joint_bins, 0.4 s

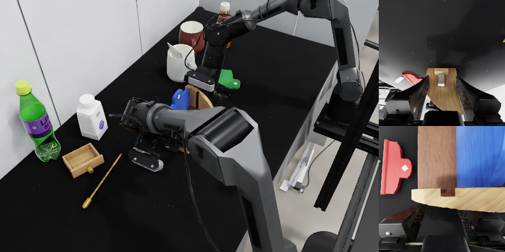R joints 17 114 -75 28 50 -89, 357 -101 22, 0 42 -91, 100 0 0, 61. L joints -19 111 -77 -36 54 -87, 359 86 54, 1 -51 -86, 100 1 1, 56. Camera -2 635 787, 33 -61 -72, -88 -48 0

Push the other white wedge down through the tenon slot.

122 117 123 127 136 131 153 123 135 132 123 116 132 116
